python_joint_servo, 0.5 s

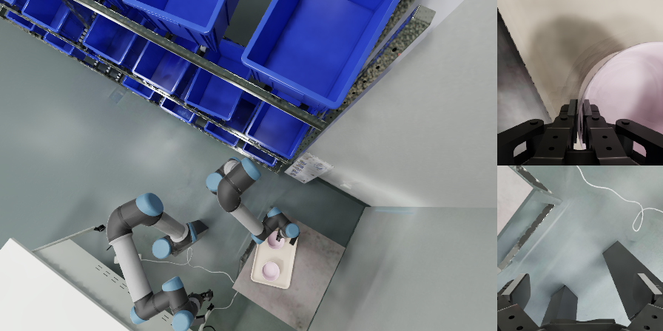R joints -204 -118 115 -90 -89 18, 335 -250 313, 4 0 -100, -67 -74 -3, 85. L joints -190 -71 116 -137 -102 -15, 535 246 54, 1 -20 -98, 8 -98 20, 4. Camera 256 268 1509, -11 15 -98, 79 61 0
right.servo_j([-3.562, -2.051, 2.013, -1.569, -1.552, 0.310])
right.gripper.move(0.085)
left.servo_j([-3.308, -1.241, 2.017, -2.391, -1.773, -0.254])
left.gripper.move(0.004)

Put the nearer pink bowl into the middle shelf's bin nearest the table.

left.servo_j([-3.145, -1.544, 2.108, -2.198, -1.752, -0.274])
left.gripper.move(0.000)
